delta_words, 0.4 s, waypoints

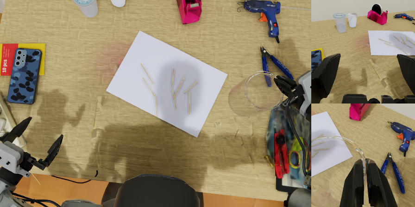R 328 679 169, -46 54 70, 84 1 54, 3. L -244 661 41, 48 26 84, 87 -3 -49, 82. Camera 844, 2 99 16, 100 -2 0

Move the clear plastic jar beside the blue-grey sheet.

R right 12 down 4 away 6 tipaway 1 cw 2 close 3
